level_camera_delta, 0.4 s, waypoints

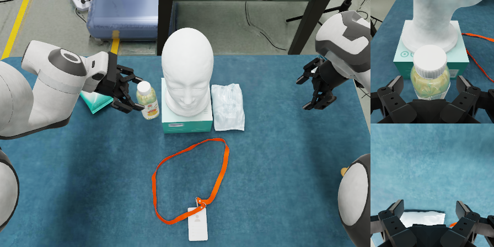R 363 717 415, -31 95 -2, 5 0 -100, 83. L -138 735 425, 75 66 4, 5 0 -100, 85. Camera 861, 0 91 40, 100 0 0

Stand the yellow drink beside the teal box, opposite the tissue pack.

R500500500500500500501 L439433495500499500501
